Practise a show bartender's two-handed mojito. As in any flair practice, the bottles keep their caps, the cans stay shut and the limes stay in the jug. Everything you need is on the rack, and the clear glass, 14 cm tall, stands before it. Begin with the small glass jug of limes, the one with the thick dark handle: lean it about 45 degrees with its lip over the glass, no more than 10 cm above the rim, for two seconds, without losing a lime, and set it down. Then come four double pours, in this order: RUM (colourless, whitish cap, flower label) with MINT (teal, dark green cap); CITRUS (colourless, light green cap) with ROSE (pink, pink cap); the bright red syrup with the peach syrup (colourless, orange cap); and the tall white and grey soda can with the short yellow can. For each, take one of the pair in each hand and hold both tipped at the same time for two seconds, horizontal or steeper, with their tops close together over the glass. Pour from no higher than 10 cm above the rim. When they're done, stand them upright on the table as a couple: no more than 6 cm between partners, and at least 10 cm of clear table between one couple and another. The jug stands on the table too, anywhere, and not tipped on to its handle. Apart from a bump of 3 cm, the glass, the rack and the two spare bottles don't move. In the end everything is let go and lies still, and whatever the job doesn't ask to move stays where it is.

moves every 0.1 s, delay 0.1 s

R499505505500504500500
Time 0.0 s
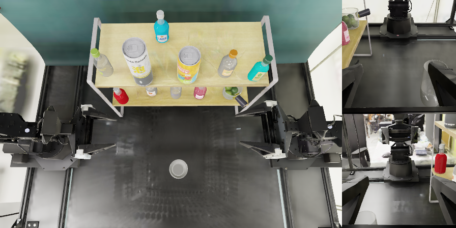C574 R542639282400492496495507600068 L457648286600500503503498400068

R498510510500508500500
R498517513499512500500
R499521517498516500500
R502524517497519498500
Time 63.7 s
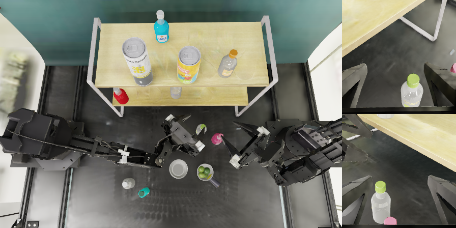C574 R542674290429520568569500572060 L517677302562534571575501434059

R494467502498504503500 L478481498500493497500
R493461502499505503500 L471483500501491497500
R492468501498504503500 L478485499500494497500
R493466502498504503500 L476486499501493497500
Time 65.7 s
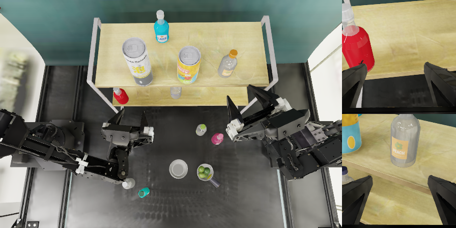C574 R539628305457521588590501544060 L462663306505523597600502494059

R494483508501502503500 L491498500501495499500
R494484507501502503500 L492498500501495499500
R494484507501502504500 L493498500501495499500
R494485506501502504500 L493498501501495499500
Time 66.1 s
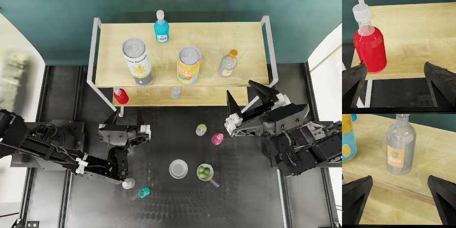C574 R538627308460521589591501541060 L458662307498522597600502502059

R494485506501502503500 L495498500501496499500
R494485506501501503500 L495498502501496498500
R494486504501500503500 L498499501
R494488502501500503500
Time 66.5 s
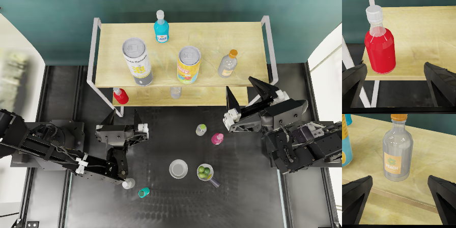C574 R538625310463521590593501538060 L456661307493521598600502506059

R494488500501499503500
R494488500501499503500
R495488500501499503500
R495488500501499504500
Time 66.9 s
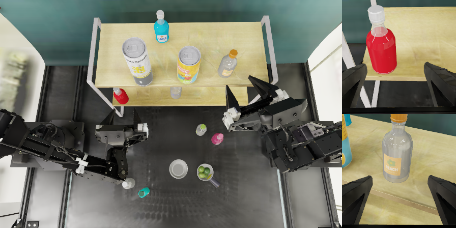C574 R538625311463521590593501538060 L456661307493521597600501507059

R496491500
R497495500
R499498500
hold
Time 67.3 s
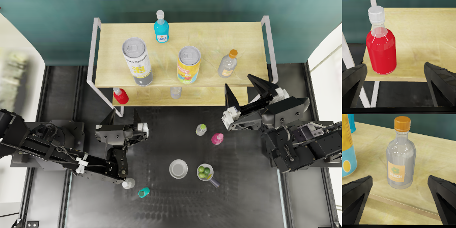C574 R537623311461519590592503539060 L456661307493521598600501507059

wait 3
R499501505 L498503504500498500491
R497502511 L495506510500497501491
R496504517 L493508516500494501495
R496505521 L490511519500493501500
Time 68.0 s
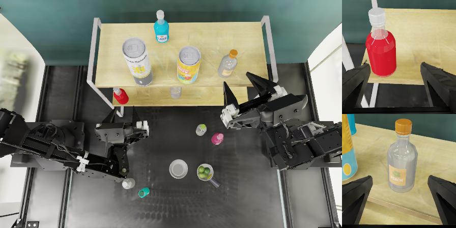C574 R535623313461519590592504539060 L455661309491521597600499510052

R496507521 L488512520500492502500
R496508520 L488513518500491503500
R497507513 L491511512500494503500
R497506511 L493510510500494503500
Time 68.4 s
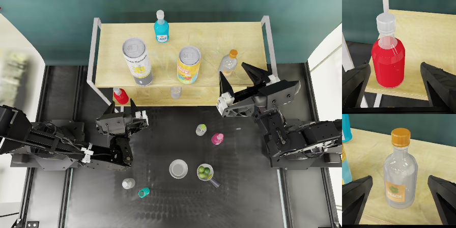C574 R534623320461519590592505538060 L452664315482522596598498519052

R497508510 L494510509500494503500
R498508510 L494508509500494503500
R499508509 L495506508501494502500
R498507508 L497505507500494501500
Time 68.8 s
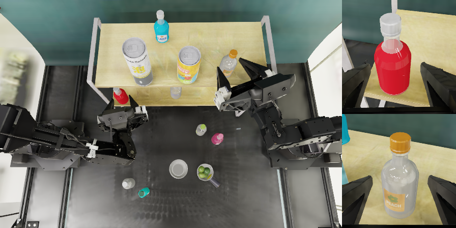C574 R532624323461519590592505539060 L450666318475522594597499526052

R498507508 L497506507500494502500
R498507508 L498505507500494501500
R498507508 L498505507500495501500
R499506505 L498503505500496501500
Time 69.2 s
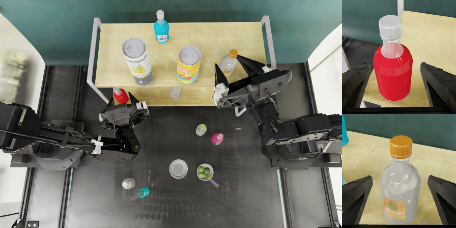C574 R531625326461519590592505539060 L450667320469521593595499532052

R500505503 L498503502
R501505500 L499502500
R501505500 L499502499
R501505500 L499502499
R500505500 L499502499
R501503500
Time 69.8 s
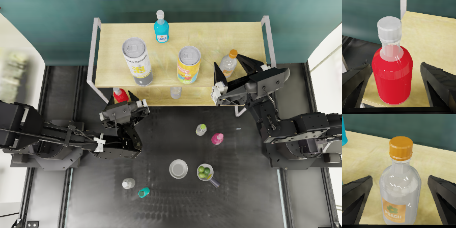C574 R531625327461519590592505539060 L449667321467521592594500534052

R500504500
R500502500
hold
hold
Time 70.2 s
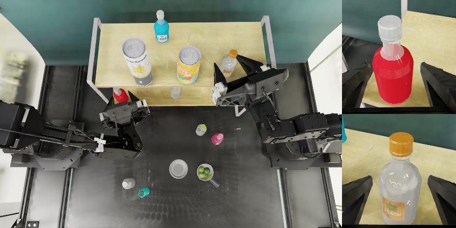C574 R531626327461519590592504539060 L449667321466521592594500535052

hold
R500500500500500500460 L501501500500501500460
R500500500500500500460 L500501500500501500460
R500500500500500500460 L500501500500500500463
R500500500500500500464 L500501500500500501463
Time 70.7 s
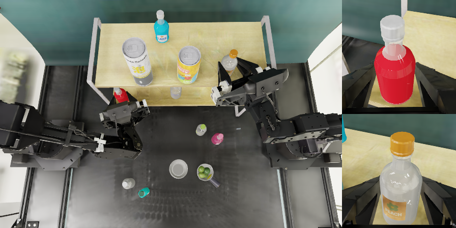C574 R531626327461519590592504539036 L449667321466521592594500535038

R500500500500500500464 L500501501500500501463
R500500500500500500464
R501497499 L500497499
R501494498 L500494498
R503490493 L502489493
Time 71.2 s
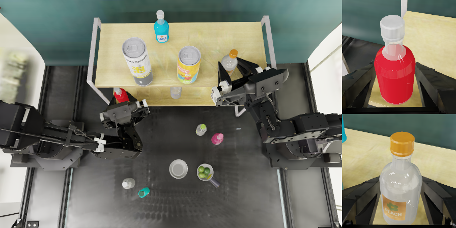C574 R531626327461519590592504539036 L449667321466521592594501535038

R504486488 L504485487
R504486482501499499490 L507488487499505502490
R502487479501498497490 L508492490498509504490
R500491476502497495490 L510494492498513507490
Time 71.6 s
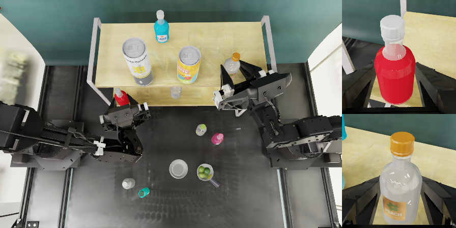C574 R532625323462520591592500538036 L451665318468521592595504532038

R498493476503496493490 L510494491498515510490
R496498475504495490490 L510495487499516513490
R494502474504494489490 L511495485501516514490
R493506474505494488490 L511495484502516515490
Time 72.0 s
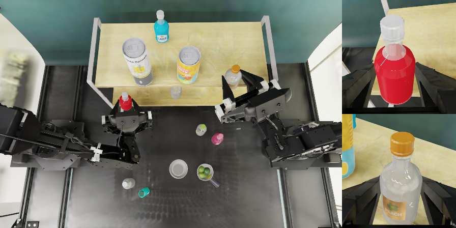C574 R532625315460520590590489542036 L456665315481520596597520515038

R493510474506494486490 L512496483503516515490
R492515474507493484490 L513497481503515516490
R491517475507493483490 L514499480504515517490
R490519475508492482490 L515500480505514517490
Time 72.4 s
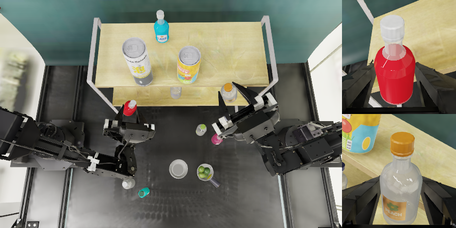C574 R530629306457521588583470547036 L461664309495516599592539498038

R490521476509492482490 L516500479505514516490
R490523475509492482490 L516500478505514516490
R490523476510492482490 L517499477505514516490
R489524476510492481490 L518499477506514516490
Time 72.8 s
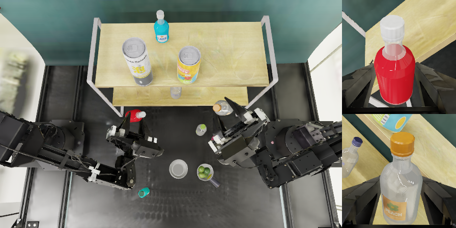C574 R527638298454521586569447550036 L467665302509512599579560486038

R489524477510492481490 L518499476506514515490
R489524478510492482490 L519498477506514515490
R489525478511492482490 L519498477507514515490
R489525479511492482490 L519499478507513515490
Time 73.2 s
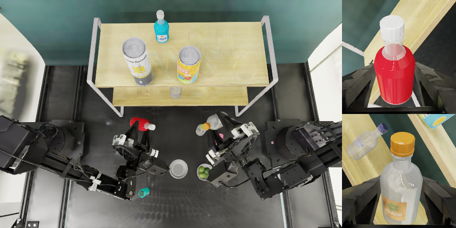C574 R524647291451521584549427547036 L474666295522509597559578479038

R489523479511491482490 L518499478507513515490
R489522479511491483490 L518499479507513515490
R489522480512491483490 L517499479507513514490
R489522482512492484490 L517498480507513514490
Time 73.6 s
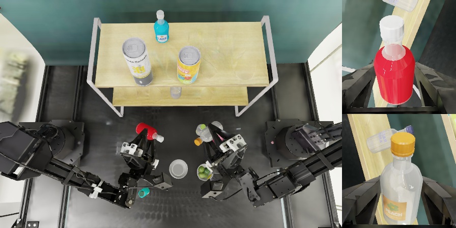C574 R521657285447521582526412539036 L480668288535508593537591479038

R489521481512492484490 L517498480507514514490
R490519483511492485490 L516499481507514514490
R491517483511492485490 L516498482508513514490
R492516485511492486490 L515498483508513514490
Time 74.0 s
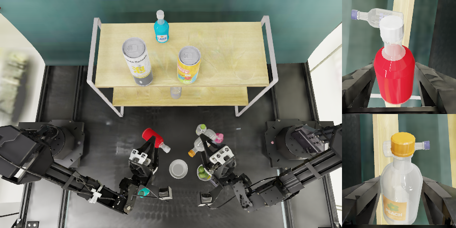C574 R518665279444520580503404526036 L486669282548509587513598483038

R493514487510493488490 L514497485508513512490
R495508490506495493490 L510497489505510507490
R496506492506496494490 L507498490505509507490
R497505492506496493490 L506498491506509508490
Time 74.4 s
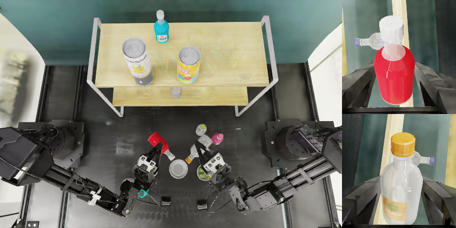C574 R516671276441519579488402515036 L491670277557510581495599491038

R497505493505496494490 L505498492506508508490
R497504493504496495490 L505496492505508507490
R497503493505496495490 L504496494505508506490
R498503493505497495490 L504495494505508505490
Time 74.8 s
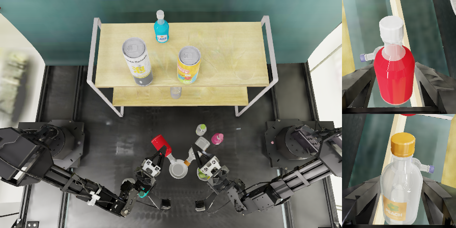C574 R515673275440519577480402508036 L494672274563512577482598499038

R499503493504497496490 L503494494505508505490
R499502494504497496490 L503493495504507505490
R499500495502498498490 L501491495502505502490
R500498497 L500489498
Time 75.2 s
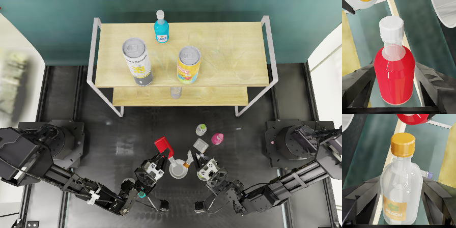C574 R514675274439519577474404502036 L496674272568514572473596508038

R501496497 L499489499499501497490
R501497497 L499489499499501497490
R500496497 L499489499499501497490
R501496497 L499489499498501497490
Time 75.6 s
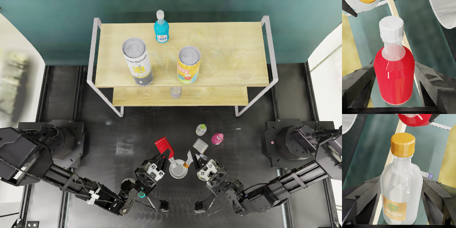C574 R514676274438519577473404502036 L496674272569513571472596509038

R501496498 L499492500
R500496498 L499495499
R500497500 L499498499
R500497501
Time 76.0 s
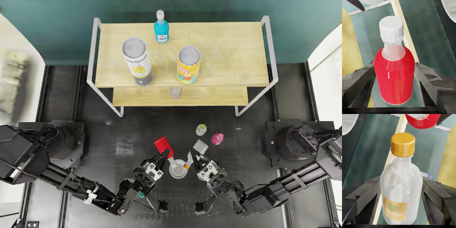C574 R514676273438518576473404501036 L495671272569513571474596508038

R500497501
R500497500
R500498501
hold
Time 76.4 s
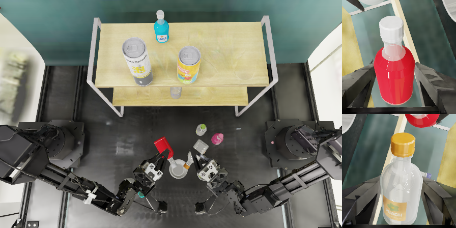C574 R514675273438518576473404501036 L495671272570513571474596508038

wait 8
R496497503497499503490 L496502501497499498490
R493494507494499505490 L493503503494499495490
R488490513490499508490 L488505504491499492490
R484489518488499511490 L485506505489499491490
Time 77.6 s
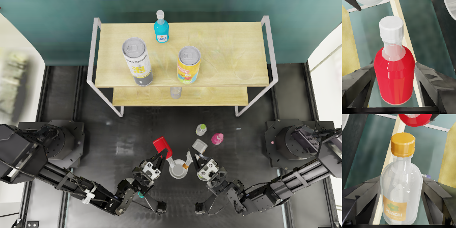C574 R512673274436519574477403506036 L494671272570513570479598502038

R479488523485499513490 L483507507486498489490
R475489524483498514490 L481508508485498488490
R472492525483498514490 L480510509484498488490
R470494525483497515490 L478512510483498488490
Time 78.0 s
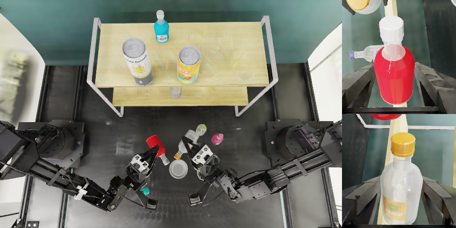C574 R505670280432523570492403524036 L487672275571514569496599484038

R469498525483497514490 L477513509483498488490
R468501525482497514490 L477513510484498488490
R468506523482497514490 L477514510484498488490
R468512522483497513490 L476515511484498488490
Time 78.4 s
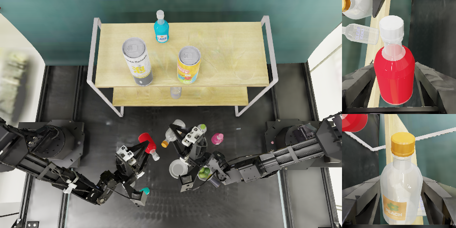C574 R494669288426525562508412546036 L479675278572516568515592463038

R469518519483497512490 L476516511484498489490
R469520518483497512490 L477517510485499489490
R472525515483497512490 L478519510485498489490
R475527512483497512490 L479519510485498489490
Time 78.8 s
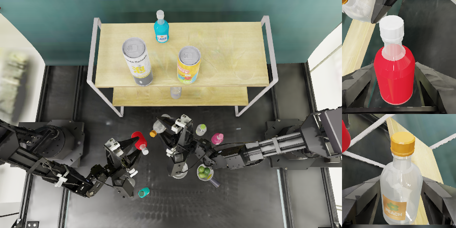C574 R483673294420525554521427565036 L470679282573517566532577444038

R479532506483497511490 L479521510485498490490
R482535503483497511490 L480521510485498490490
R487538499482497511490 L482522509485498490490
R490539498482497511490 L483523510485497490490
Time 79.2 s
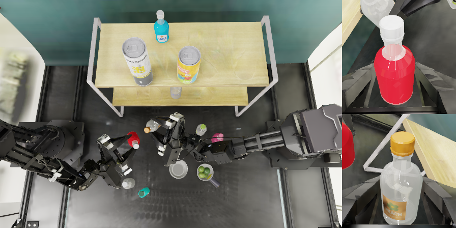C574 R476683295414524545528449581036 L463685286575518564546555430038

R492538501483498511490 L485523510486497491490
R492538504483499510490 L486525511487496492490
R491535507483500509490 L487526509487496492490
R488530507483501509490 L487526509487496492490
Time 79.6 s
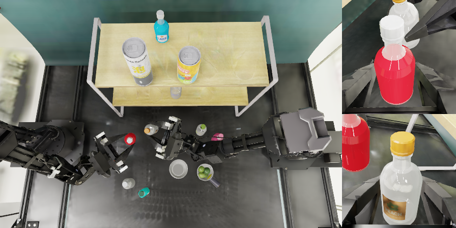C574 R472695294410522538532474591036 L458691288576519563557527423038

R486525508484502508490 L488526509489496494490
R485521508485502507490 L489527509490496495490
R486518509488502506490 L490526508493496497490
R488517509490503504490 L490526509495496498490
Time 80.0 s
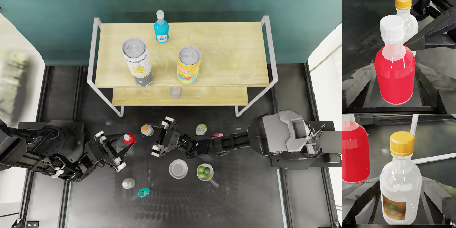C574 R467703295408520534534497594036 L456698290576521562563503422038

R493517508494503502490 L492523507
R498516506497502501490 L494520507504499503490
R500514504 L494516507505500504490
R501511504 L494515507505500504490
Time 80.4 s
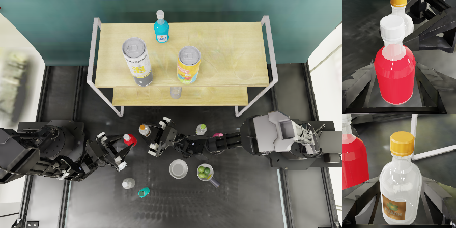C574 R465708296408520534536504593036 L455704290575522562564495424038

R501510505 L494514507505499503490
R501509504 L494513507505499503490
R500509504 L494513507505498503490
R500509505 L495513506504499503490
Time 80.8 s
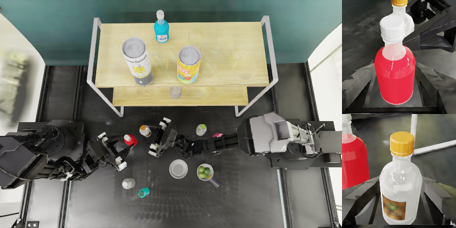C574 R465711296408520534536505593036 L455707291576521562564496423038

R501507504 L496510505504499503490
R501504504 L496507505504499503490
R502504505 L496506506504499503490
R502503504 L496505506504499503490
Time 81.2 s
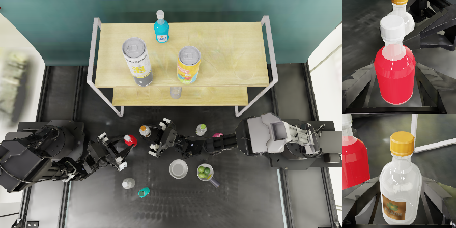C574 R465712296408520534535505593036 L454709290576522562564496423038

R502504504 L496505506504498503490
R502504504 L495505506504498503490
R501503504 L497503504503499502490
R502504504 L498501503
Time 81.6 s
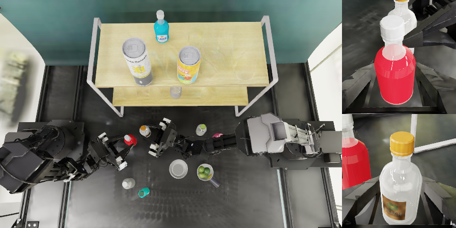C574 R465712296408519534536505593036 L454709291575522563564498423038

R502504504 L498501503
R501503502
R501502502
R501503501
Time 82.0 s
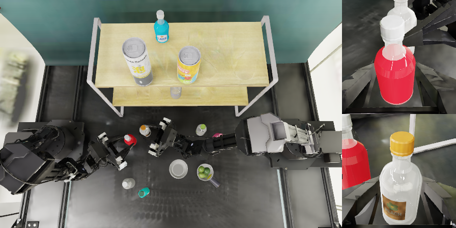C574 R465712297408519535536505593036 L454710291575521563564500423038

R501503501
R501502501
R501503501
R501502501
R501502501
R501502501500500499532 L500501500500500500531
R501503501500500499532 L500500500500500500531
R501501500500500499527 L500500500500500500527
R500496497501500501508 L500501500500500500507
R499496495
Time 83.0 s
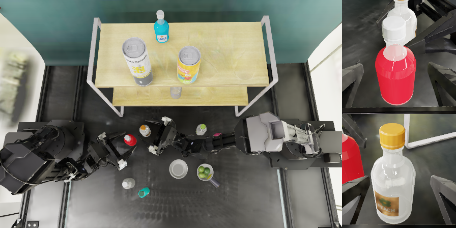C574 R465714299409521536538505592066 L454710291575521563564500423067

R499494496
R499497496
R501493495 L498496499
R504489494 L497491497
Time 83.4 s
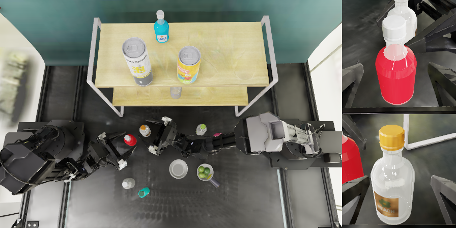C574 R465714298409521536538505592067 L454710292575521563565500424067

R508478495 L494480494
R509466494 L491471490
R512450491499499500500 L493460492
R515439489498499498500 L496453495498498499500
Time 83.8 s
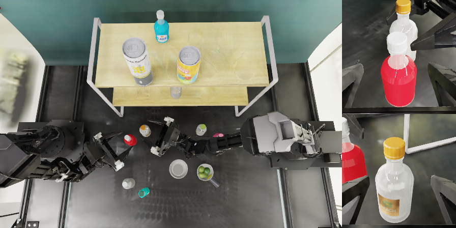C574 R468707297409521536538504593067 L451702290574520564565502424067

R514431491497502498500 L501446500498496499500
R513430494496505499500 L505442502498496498500
R517433495496507499500 L512437503498495497500
R522436495496508499500 L515434506498493496500
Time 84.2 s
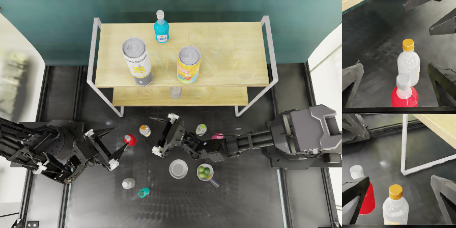C574 R473685295411525539541504591067 L451684291571520567568504427067

R528438497496510500500 L518432507498493496500
R532440498497511501500 L519432508499492496500
R535442500498512501500 L521432509499492495500
R536442500498513501500 L522433509499492495500
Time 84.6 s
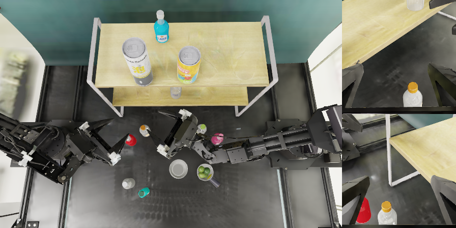C574 R483663294417526549552504586067 L455663295564519574575504434067

R534447500498513502500 L521436510499492495500
R530450501499514503500 L521439509500492494500
R526454502500514503500 L519444509500492494500
R524458502500514502500 L518448507501492495500
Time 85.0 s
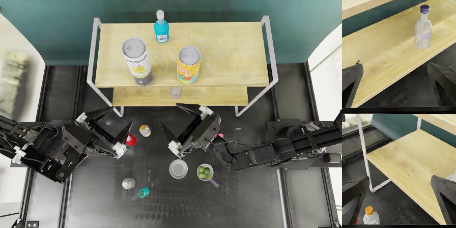C574 R495646295426526562565504576067 L460643299556517581582503443067

R522462504500513502500 L517455507501492496500
R519466506501513502500 L516458506501492496500
R516470508502512503500 L515462506502493496500
R514473508502512503500 L514464505502493496500
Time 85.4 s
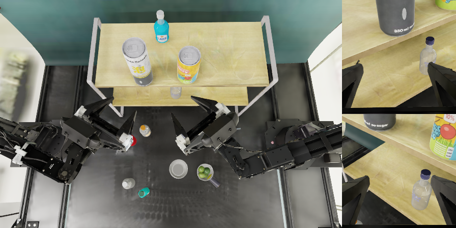C574 R503634298438525575577503563067 L464630302547514587588503452067

R512476509502512502500 L512468505502493496500
R510477508502511502500 L511469505502493496500
R507480507502510502500 L510471505502493496500
R505484506502510501500 L510473505502494496500
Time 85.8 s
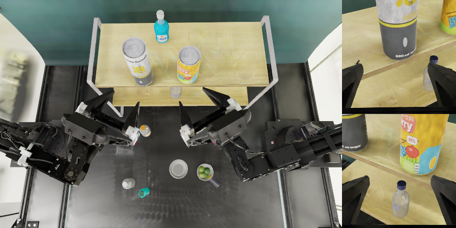C574 R509627302450522584586504551067 L466623304538512592592503461067

R503488506502508501500 L508475504502495496500
R502488506502507501500 L508477503502496496500
R501490505502506501500 L507479502502497496500
R500491505502505501500 L507480503502497496500
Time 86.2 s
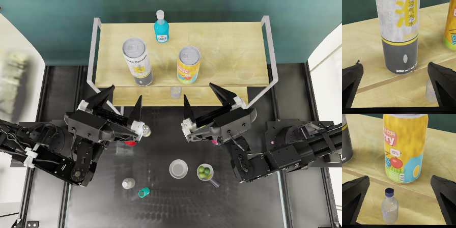C574 R512623304458521588591504542067 L468618305532510594595502468067

R498494504502503500500 L505483502501498497500
R496495503 L504487501
R494496502 L503489500500501497500
R494497502 L503490500500501497500
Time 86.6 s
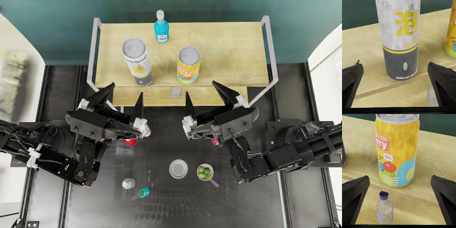C574 R513622305461520590592503539067 L469616306529509595596503471067

R494497501 L503489500501501497500
R494497501 L504490499501501497500
R495497501 L502491499500501497500
R497498501 L502495500
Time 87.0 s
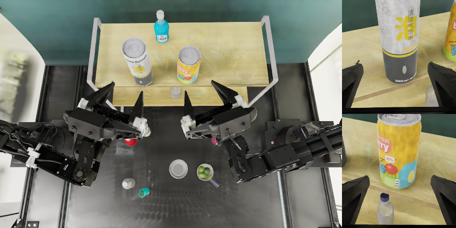C574 R512621306462520590592503538067 L469614306529508595596501470067

L501497500
hold
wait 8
R498502509 L503502509
R494504517 L508505518
